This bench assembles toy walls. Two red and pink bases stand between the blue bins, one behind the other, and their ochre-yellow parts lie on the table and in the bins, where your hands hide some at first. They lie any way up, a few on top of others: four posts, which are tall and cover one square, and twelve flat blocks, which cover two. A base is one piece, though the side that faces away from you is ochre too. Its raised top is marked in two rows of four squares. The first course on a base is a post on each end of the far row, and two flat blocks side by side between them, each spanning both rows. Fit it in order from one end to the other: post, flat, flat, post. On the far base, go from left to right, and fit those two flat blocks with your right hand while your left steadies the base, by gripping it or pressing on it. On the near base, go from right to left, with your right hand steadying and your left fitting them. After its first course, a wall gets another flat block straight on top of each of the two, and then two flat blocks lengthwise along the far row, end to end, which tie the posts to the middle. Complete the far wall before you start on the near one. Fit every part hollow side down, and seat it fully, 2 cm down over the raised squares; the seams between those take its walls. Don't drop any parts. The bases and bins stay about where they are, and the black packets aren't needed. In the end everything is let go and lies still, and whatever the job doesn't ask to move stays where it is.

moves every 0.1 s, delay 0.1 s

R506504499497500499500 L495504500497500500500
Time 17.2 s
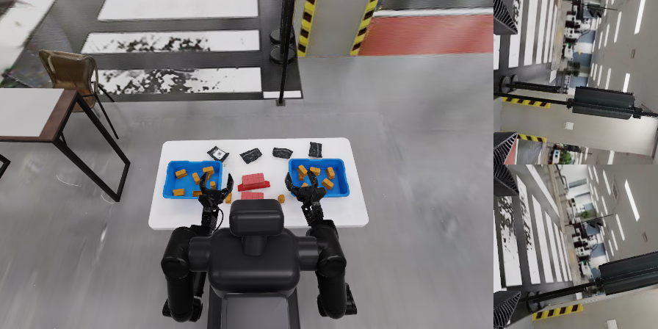C559 R559786417476500597595523523105e580779269 L467779412513489599598486486104e445780264

R511507498494500498500 L490509499494500501500
R520511497489501496500e534489499 L483512498490499502500e467494498
R524514496485501495500e541486502 L479516497485499503500e458493500
R523513496483500493500 L481514497483501504500
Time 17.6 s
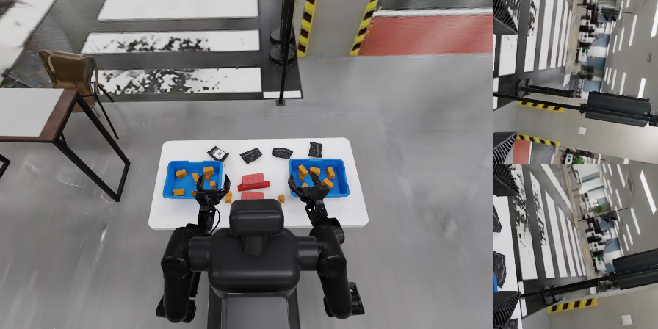C559 R564790416477513597595523519105e587777269 L462784412512502599598486489104e439779264

R521511497483501494500 L480511498483500504500
R521507498484501494500 L480509498484499504500e474498512
R521506498483501494500 L481507499484499503500e474500520
R521506499483501493500 L482507500483499504500
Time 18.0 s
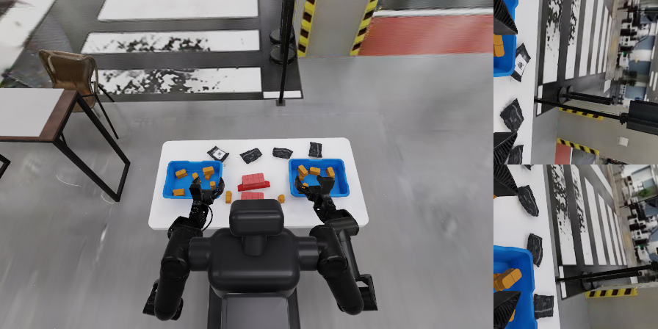C559 R573798414481543588597520512105e599774276 L454793410511532594599487493104e428779268

R521504501484500493500 L481506501484499504500
R521505501484500494500 L481504502485499504500
R523506501484501493500 L480506502484499504500
R522506501483502493500 L480505503484499504500e503511556
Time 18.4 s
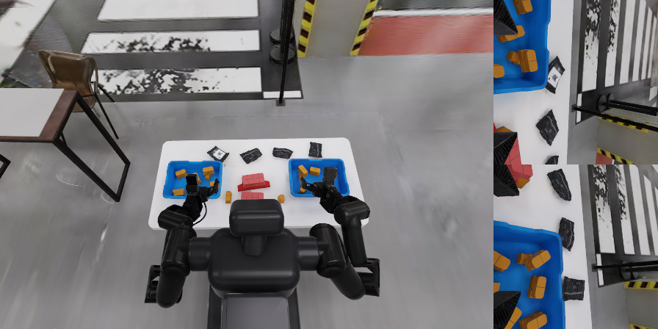C559 R580802412485563576599514508105e603775289 L449798408509554584599490495104e426782280

R521506501483501494500 L479506504484498504500e509509562
R521507503484501495500e513488549 L477508504483498504500
R523509502483502495500e530474539 L480508504483498502500
R528515498482502494500 L473514502481498504500e456477542
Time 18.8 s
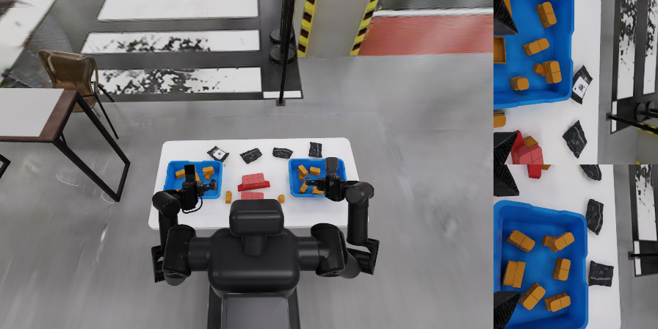C559 R588806411492581558600507504105e606773309 L443801408506572569600493498104e425783301

R524516498484501495500 L475517501480499504500e448469533
R516511498490500497500e526471513 L481514500486499503500e459473519
R510507499494500498500e523475504 L487513499490499502500
R509506497495500497500 L492511498491500501500
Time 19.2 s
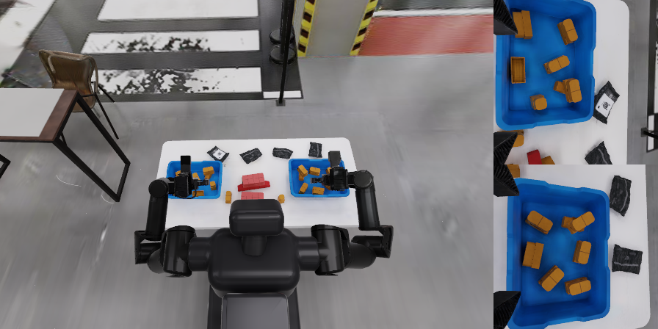C559 R596810411498591542600501502105e617762318 L435807407503586551600497500104e408773313

R506506498496500499500 L488509500492499502500e474477510
R506504499497500499500e513484501 L490508500494500502500e473476507
R505503499e515480499 L493506498495500502500
R504502499 L496506498496500501500
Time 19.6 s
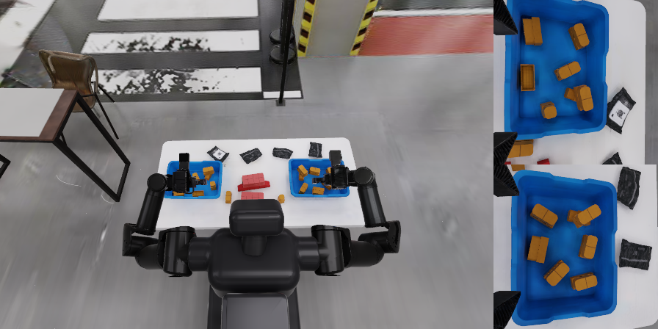C559 R598812410499593538600501501105e621756319 L431810407500591542600499501104e400765316

R500501499 L494505500497500501500e486484504
Re509487499 L494505500496500500500e482480504
Re512483498 L492505499496500501500
L497505499
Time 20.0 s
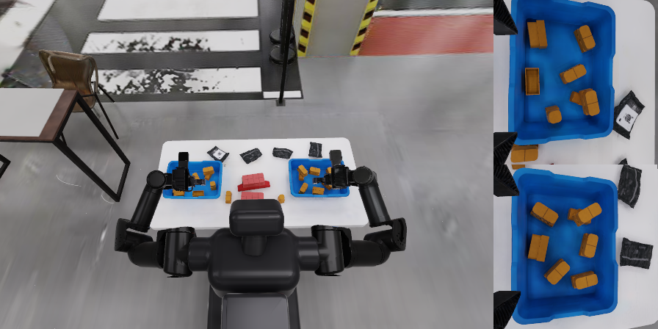C559 R599812410499593538600500501105e624753318 L429811407500592539600500502104e396760317

R498501499 L499502500e493491500
Le493492500
hold
hold
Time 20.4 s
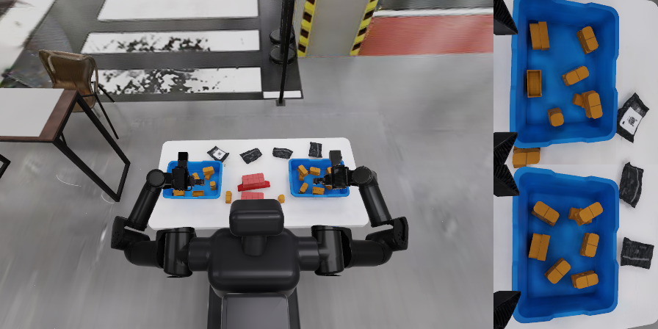C559 R598812410499593537600500502105e625751318 L428812407499593537600500502104e394758318

hold
hold
hold
hold
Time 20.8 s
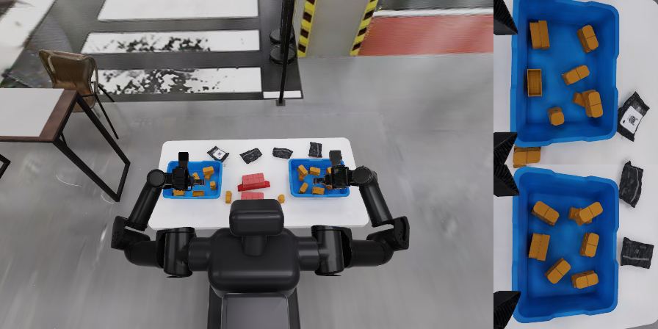C559 R598812410499593537600500502105e626750318 L429812407500593537600500502104e394758318

hold
L502503502500503500460
L505506505500506500460
L507510508499512500460
L509512509499517500462e498489516
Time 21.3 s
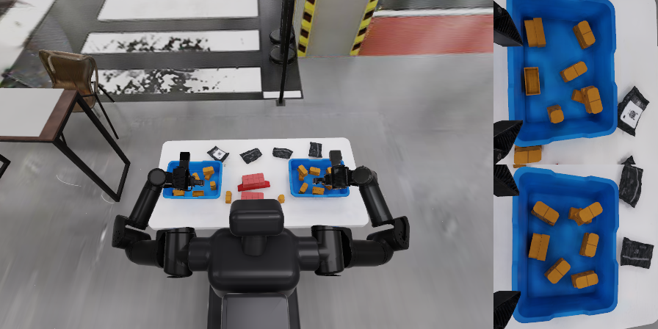C559 R598812410499593537600500502105e626750318 L431814409503593537600500491069e394757321

L509511510499519500478e495484517
L507511509500520502487
L508510508499519501495
L510508507499520500500e492478513
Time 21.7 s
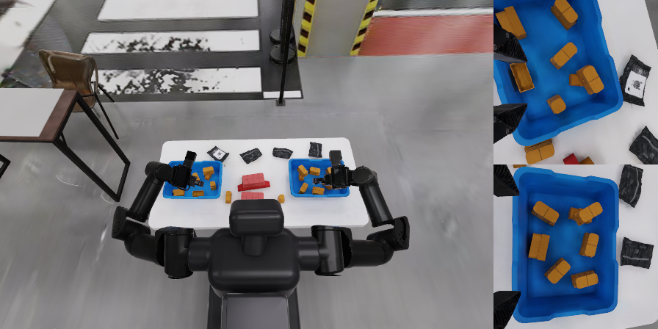C559 R598812410499593537600500502105e626750318 L433819412511593535595501467049e394753326

L508507507500520501500e488472512
L506509506500520502500
L509510504499521501500
L508509505499521501500
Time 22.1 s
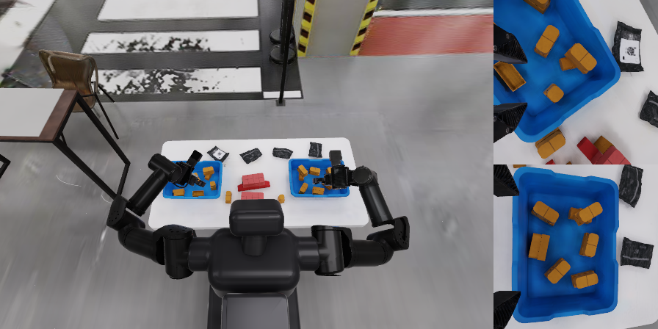C559 R598812410499593537600500502105e626750318 L437822416521593530581501442048e391745331

L507510505499520501500
L506511506499519501500
L505511506499519501500
L506511507499519501500
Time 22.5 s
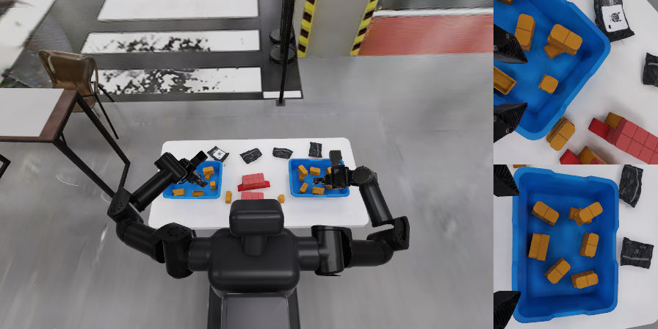C559 R598812410499593537600500502105e626750318 L440825418528593522560501420048e392740335

L506513507499519501500
L506513508499519501500
L505513507499516501500
L504511507499512500500
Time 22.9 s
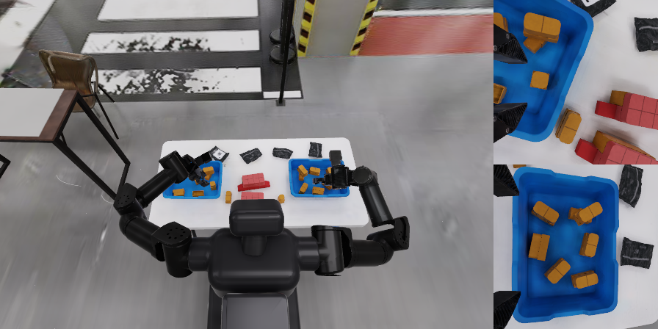C559 R598812410499593537600500502105e626750318 L444830422532594512533501406048e395740341

L503509505499509500500
L501507505500507501500
L502507503500504500500
L502507502499502500500
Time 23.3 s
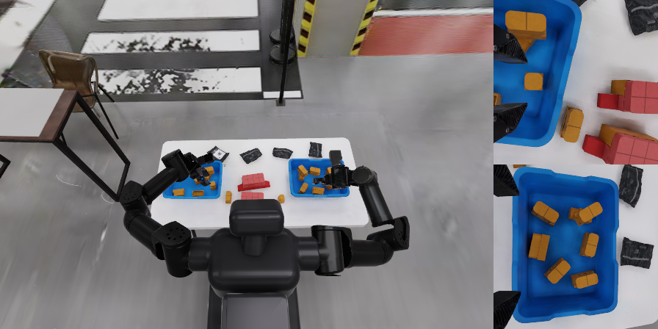C559 R598812410499593537600500502105e626750318 L446833424533594508522501402048e398741344

L502508502499502500500
L503508502
L500505501
L499503500
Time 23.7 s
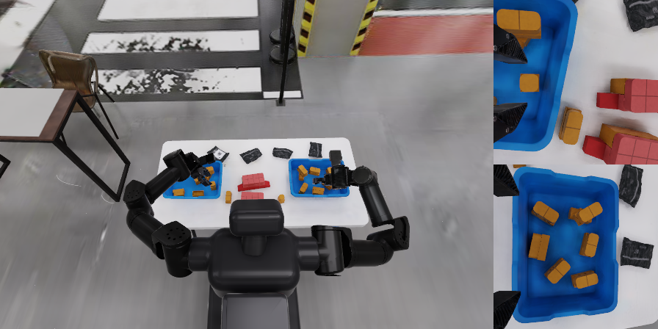C559 R598812410499593537600500502105e626750318 L447835425534594507520500402048e400742345

L499502500
L500502499
hold
L500502499
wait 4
R497505506501498500460 L502508501
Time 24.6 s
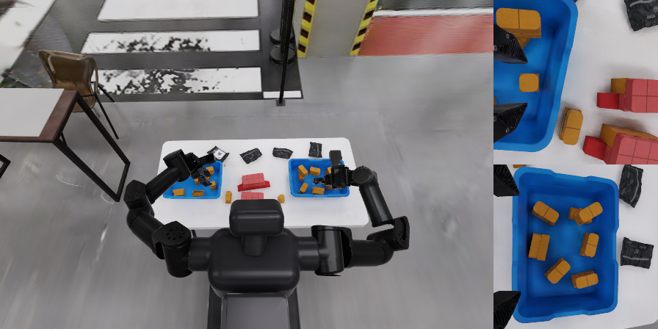C559 R598812410499593537600500502105e625751319 L447836424534594507520500402048e401743346

R494510512502495501460 L505516501
R489517518505490502460 L508523500
R487520524508486502462e502496502 L509526501
R484520523508484503478e506491500 L507521501
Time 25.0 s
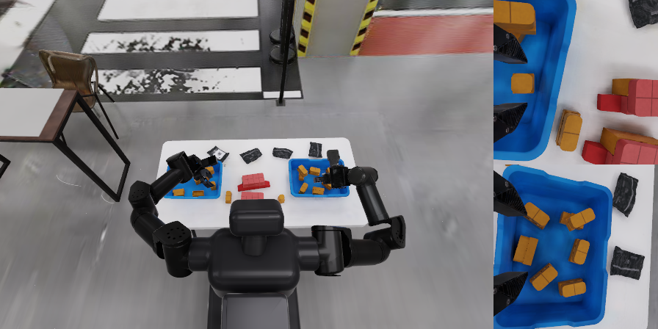C559 R594818418491589544599502515059e624752320 L450844425534594507520500402048e404746347

R488520520508483502487 L504515500
R488520520509483502495 L501507501500500500460
R489522520509483502500 L500503500500500500460
R488524520508484502500 L499500500500500500462
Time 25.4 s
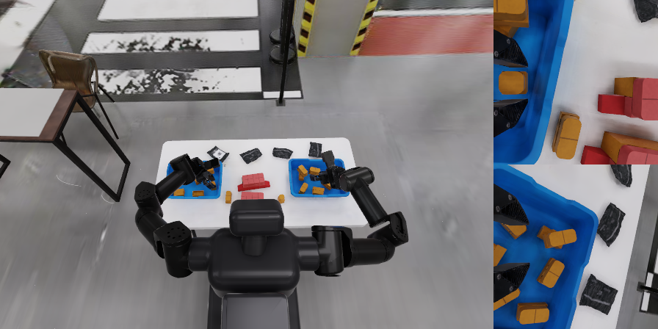C559 R589824428475581553592502540047e625750321 L451848425534594507520500402025e407748348

R489526522507486502500 L500500500500500500476
R492518514504492501500 L500500500500500500476
R495515509501497500500 L500500500500500500476
R494512512502497500500
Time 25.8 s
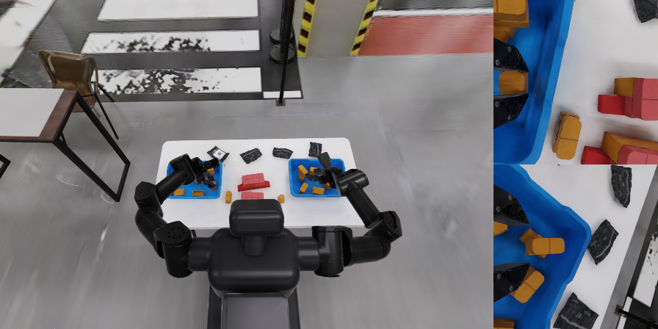C559 R586831434467577554586500552047e622752323 L451848425534594507520500402025e407748348

R495510508 L500493500
R499505502 L500486500
L501473501
L503463502
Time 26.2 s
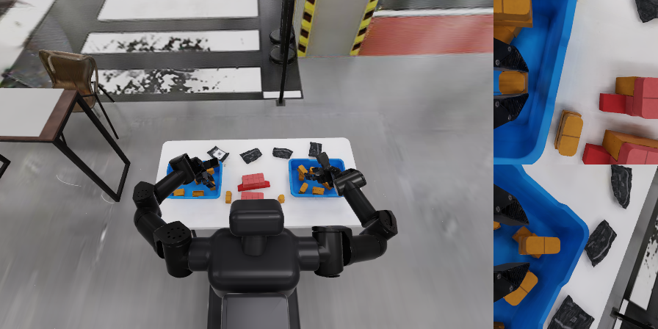C559 R584834437466577555584500554047e620754325 L450845424533594506521499402025e405747347

L503468504
L510470505501502500490
L516468503
L520464505
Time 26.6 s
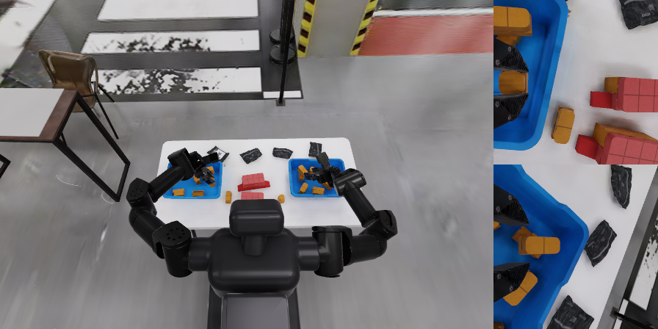C559 R584834437466577555584500554047e620754325 L453832425532594506520499402025e403742348

L526473506
L534481508501501499490
L539486507e518505512
L538490508501502499490e521507512
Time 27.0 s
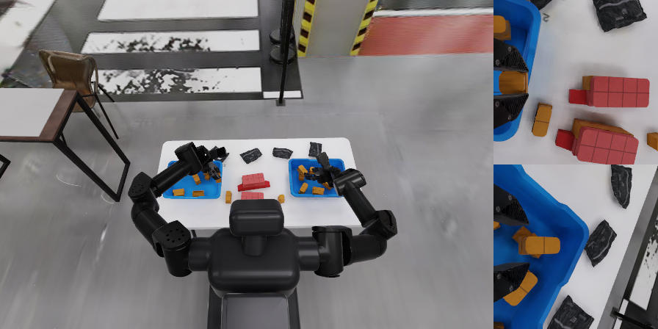C559 R584834437466577555584500554047e620754325 L464824428532594506519500402025e407740352

L539495506
L537499505
L521498505
L522497506501501500490
